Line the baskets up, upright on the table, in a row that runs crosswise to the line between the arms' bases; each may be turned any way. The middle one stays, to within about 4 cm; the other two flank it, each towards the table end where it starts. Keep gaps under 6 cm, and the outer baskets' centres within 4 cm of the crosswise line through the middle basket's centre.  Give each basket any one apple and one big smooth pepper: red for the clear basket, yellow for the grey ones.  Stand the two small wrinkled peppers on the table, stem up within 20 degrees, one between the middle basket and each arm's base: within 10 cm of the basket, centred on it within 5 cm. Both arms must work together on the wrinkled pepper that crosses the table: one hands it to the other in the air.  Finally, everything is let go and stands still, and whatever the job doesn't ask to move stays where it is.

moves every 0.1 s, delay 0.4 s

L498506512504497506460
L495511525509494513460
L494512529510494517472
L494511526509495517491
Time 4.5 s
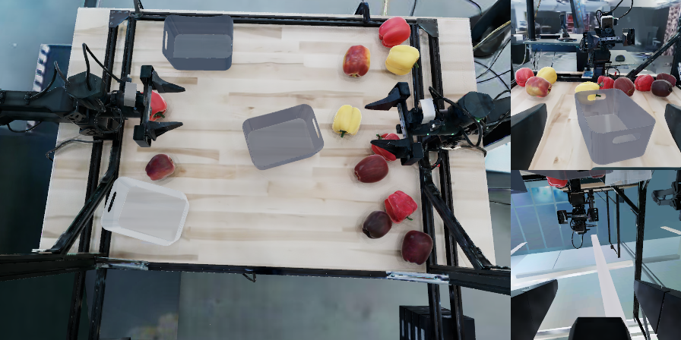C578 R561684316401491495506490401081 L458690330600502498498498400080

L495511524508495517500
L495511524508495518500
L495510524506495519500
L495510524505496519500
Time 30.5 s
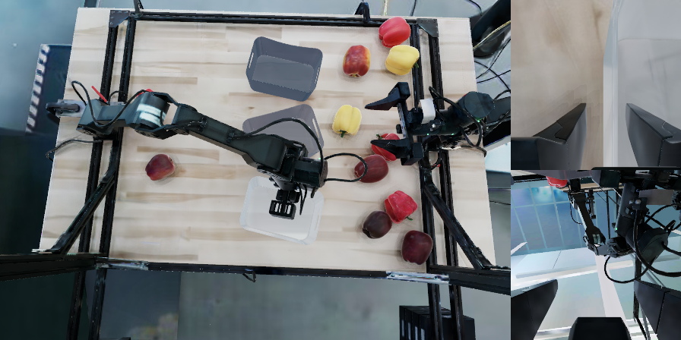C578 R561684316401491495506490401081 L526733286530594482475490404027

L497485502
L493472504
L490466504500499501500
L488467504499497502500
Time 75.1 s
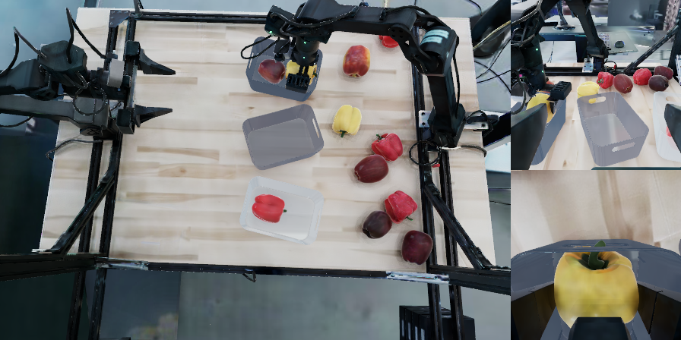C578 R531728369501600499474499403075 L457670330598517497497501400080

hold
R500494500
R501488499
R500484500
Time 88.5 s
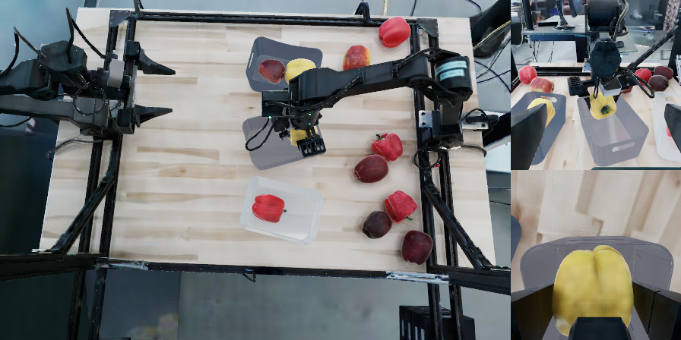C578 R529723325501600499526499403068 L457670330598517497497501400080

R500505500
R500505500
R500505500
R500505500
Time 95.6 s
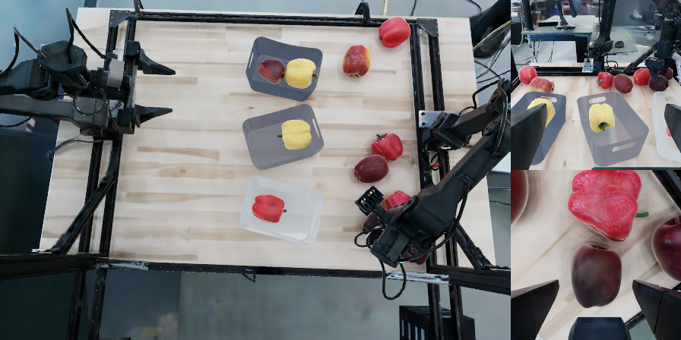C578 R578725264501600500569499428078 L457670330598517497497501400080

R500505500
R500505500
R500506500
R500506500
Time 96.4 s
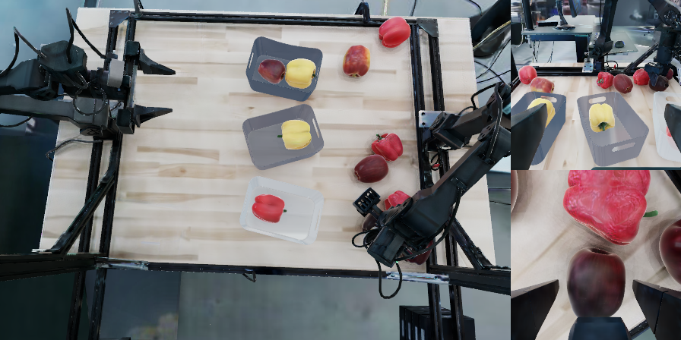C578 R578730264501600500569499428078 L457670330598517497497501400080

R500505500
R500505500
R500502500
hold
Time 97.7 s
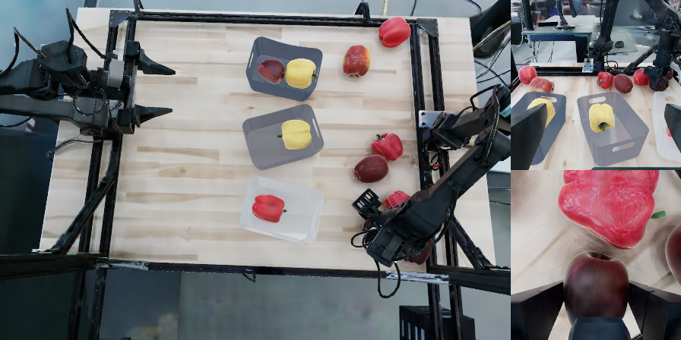C578 R578733264501600500569499428060 L457670330598517497497501400080

R500488501
R500485500
R500485500
R500487500
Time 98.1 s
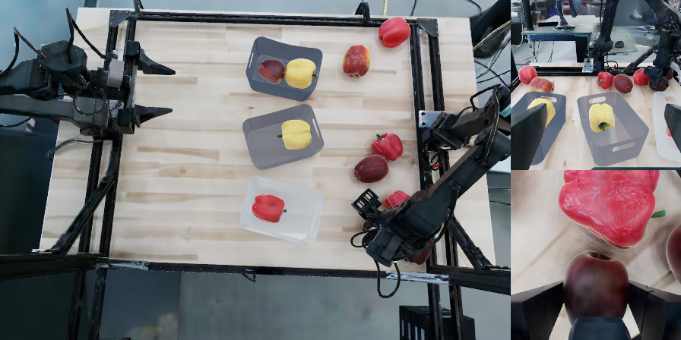C578 R578733263501600500569499427059 L457670330598517497497501400080

R500486500
R501486501
R500485500
R500485501
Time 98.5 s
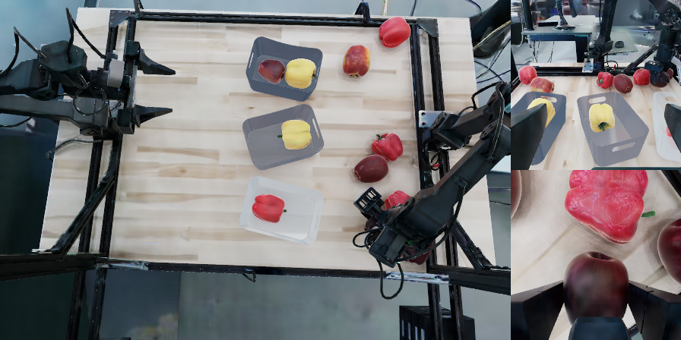C578 R578728264501600500569499427059 L457670330598517497497501400080

R500486501
R500486500
R500486500
R500485500
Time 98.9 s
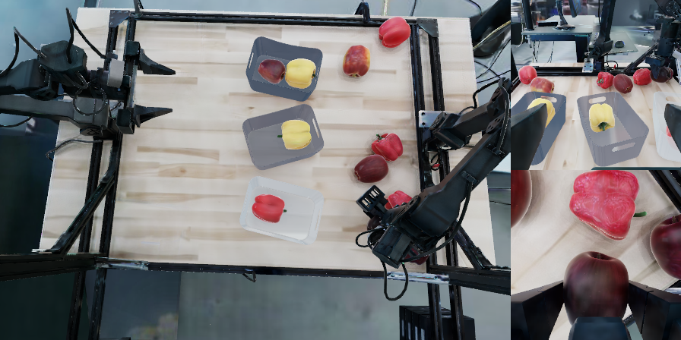C578 R578722264501600500569499427059 L457670330598517497497501400080

R500486501
R501487500
R501493500
R500498500
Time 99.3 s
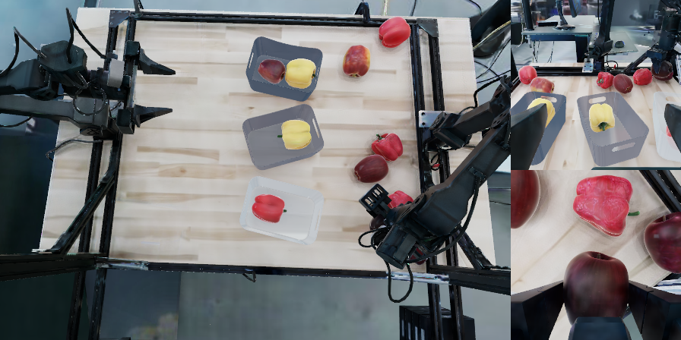C578 R578716264501600500569499427059 L457670330598517497497501400080

hold
hold
hold
hold
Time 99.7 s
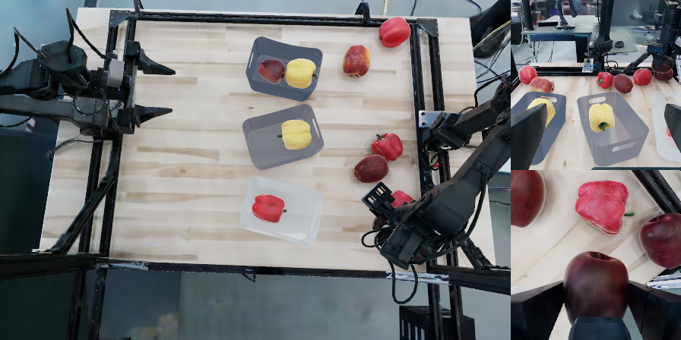C578 R578712264501600500569499428059 L457670330598517497497501400080

R494498499500503501490
R479494496499512502490
R460489493499523504490
R442486494498533505490
R430486499498539506490
R424486505497542507490
R427489512497541507490
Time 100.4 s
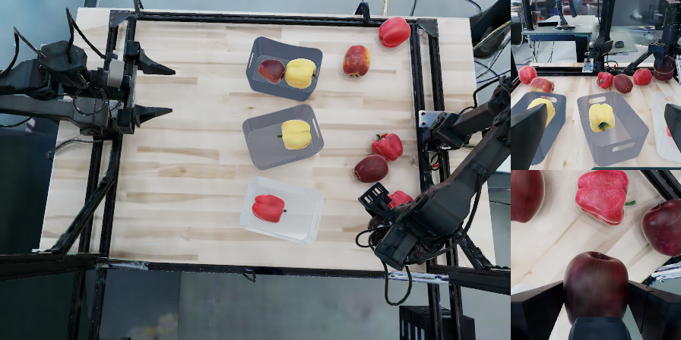C578 R573711262499600499561500421059 L457670330598517497497501400080

R435491516497537506490
R449494517497529505490
R469498512498518503490
R487500505499508502490
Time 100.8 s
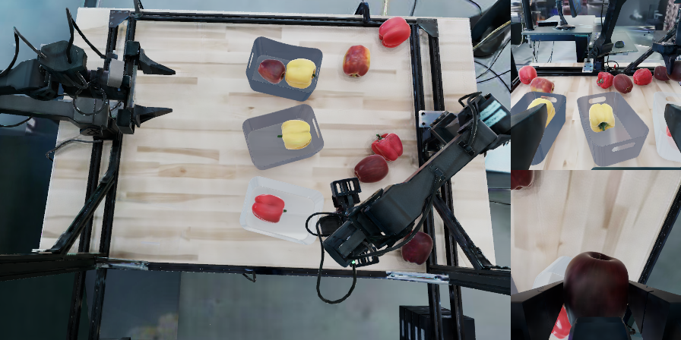C578 R545706264489599500512502401059 L457670330598517497497501400080

R497500501
hold
hold
hold
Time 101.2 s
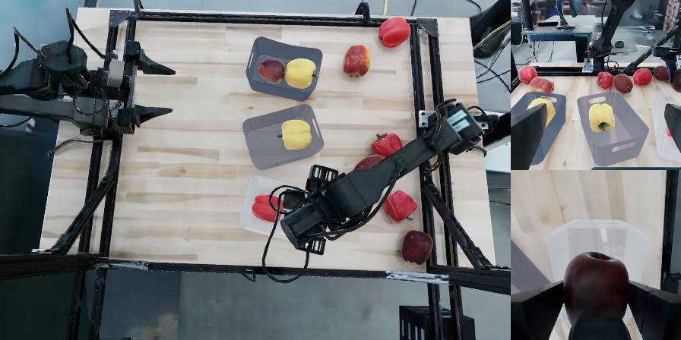C578 R528705270484599503476499403059 L457670330598517497497501400080

hold
R500506500
R500511499
R499515499
R499515500
R499515500
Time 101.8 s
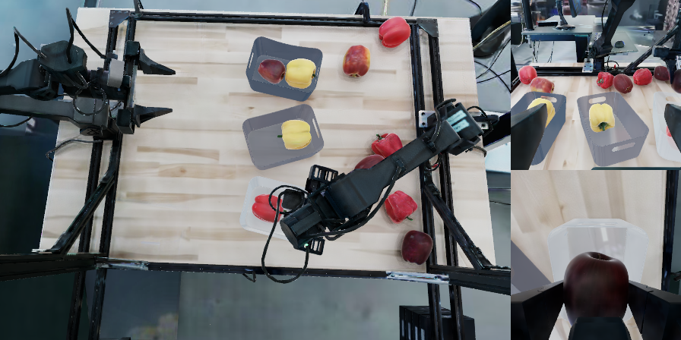C578 R528705270483599503476499403059 L457670330598517497497501400080

R500513499
R500513499
R499514500
R499514500
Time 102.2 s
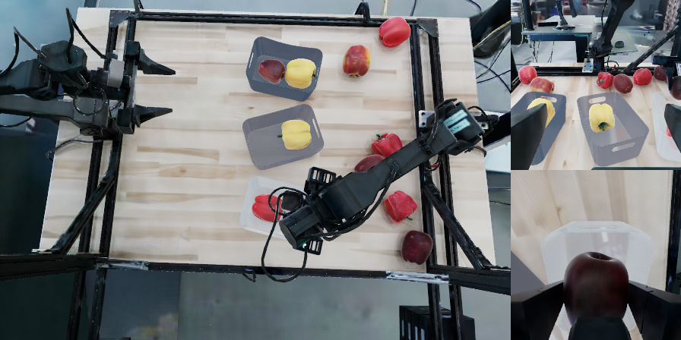C578 R527711270484599503476499403059 L457670330598517497497501400080

R499514500
R500513500
R500513500
R500510500
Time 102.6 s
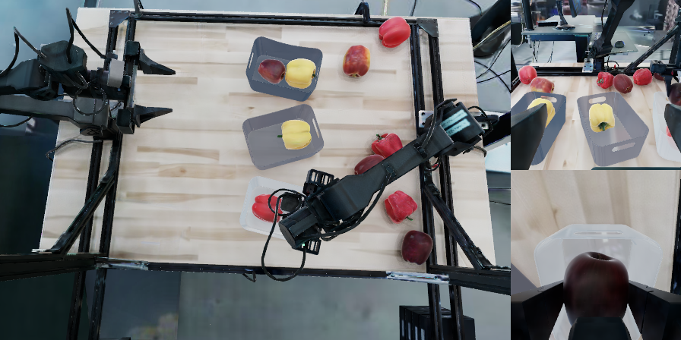C578 R527716270483599503476499403059 L457670330598517497497501400080

R500508500
R500508500
R500508500
R499508500
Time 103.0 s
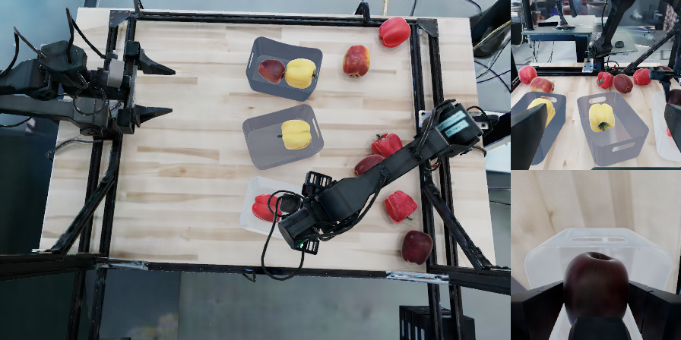C578 R527721270483599503476499403059 L457670330598517497497501400080

R500507500
R500506500
R501506500
R500505500
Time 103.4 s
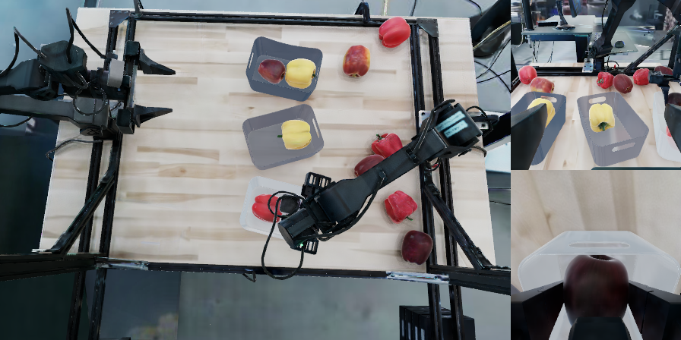C578 R527724270483599503476499403059 L457670330598517497497501400080

R499505500
R500505500
R500505500
R500506500
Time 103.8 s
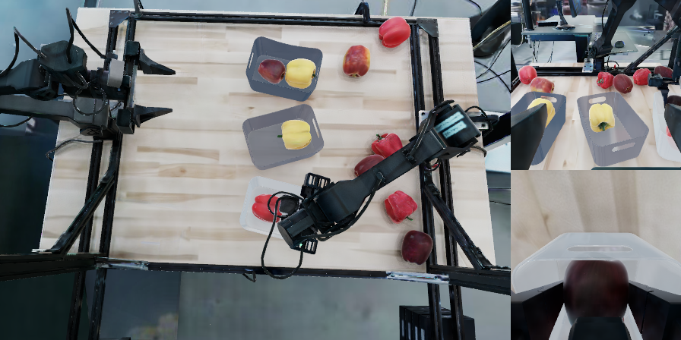C578 R527726270483599503476499403059 L457670330598517497497501400080

R500506500
R499505500
R500505500
R500504500
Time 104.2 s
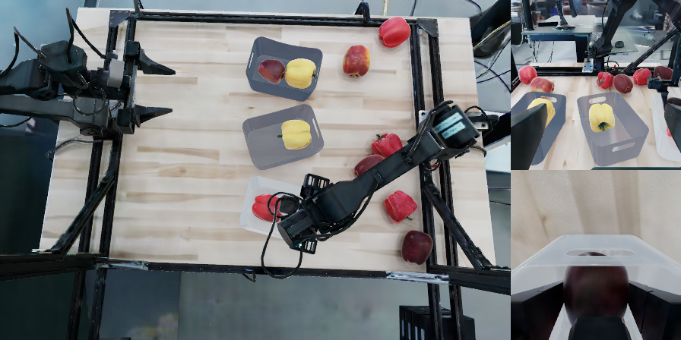C578 R527728270483599503476499403059 L457670330598517497497501400080

R500503500
hold
hold
hold
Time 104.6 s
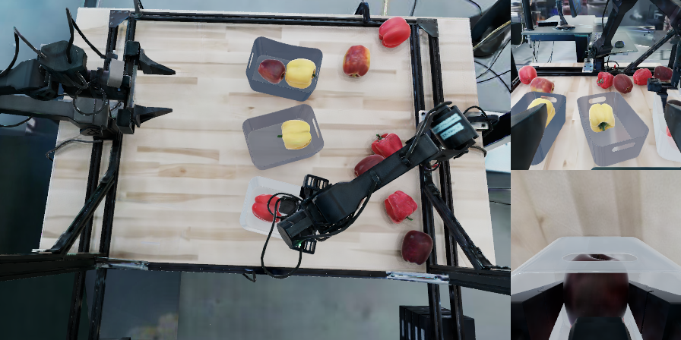C578 R527730270483599503476499403059 L457670330598517497497501400080

hold
hold
R500499499500499500514
R501500500501499499512
R500500500500500500510
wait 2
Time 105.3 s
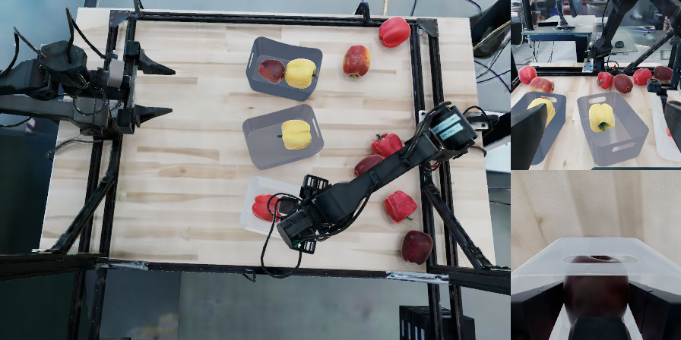C578 R527730270483599503476499403059 L457670330598517497497501400080

hold
R500494500
R500487500
R500484501
